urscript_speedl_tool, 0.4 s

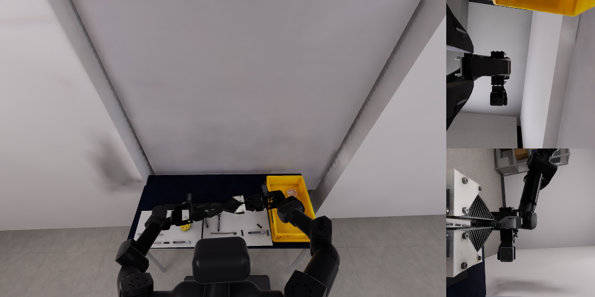R -33 1033 529, -99 10 -9, -8 11 99, 11. L -50 1036 530, 98 -10 17, -12 -99 10, 38. Camera 1398, -3 73 69, 100 4 0

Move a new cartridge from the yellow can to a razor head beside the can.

speedl(in_tool([0.000, 0.000, 0.000, 0.00, 0.00, 0.00]), a=5) # right
rq_move(255) # right
speedl(in_tool([-0.003, 0.001, 0.000, 0.00, 0.00, 0.00]), a=5) # left
rq_move(87) # left
